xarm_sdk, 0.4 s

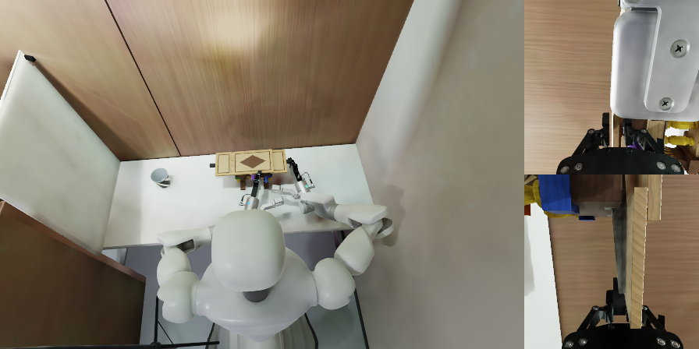R 628 -197 153, 97 23 0, 0 1 100, 14. L 559 -41 166, 96 -28 2, 1 -4 -100, 16. Camera -136 -29 1298, 52 -2 -85, -7 -100 -3
right.set_servo_cartesian([628.5, -197.1, 153.3, 89.9, 0.4, 103.1])
right.set_gripper_position(167)
left.set_servo_cartesian([559.4, -40.9, 165.8, -88.7, -2.3, -106.4])
left.set_gripper_position(189)

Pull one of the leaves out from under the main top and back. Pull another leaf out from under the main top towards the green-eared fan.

right.set_servo_cartesian([628.5, -197.1, 153.3, 89.9, 0.4, 103.0])
right.set_gripper_position(0)
left.set_servo_cartesian([550.5, -35.6, 165.4, -88.8, -2.1, -106.0])
left.set_gripper_position(194)
